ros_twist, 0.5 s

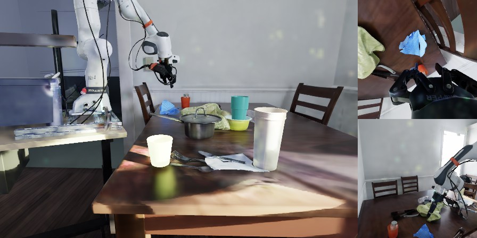R 460 76 197, 26 39 -89, -40 88 27, 61. Camera -67 -1242 296, 41 88 -23, 91 -42 0

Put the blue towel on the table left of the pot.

twist: {linear: {x: -0.002, y: 0.001, z: 0.003}, angular: {x: 0.00, y: 0.00, z: 0.00}}
gripper: {position: 0.060}
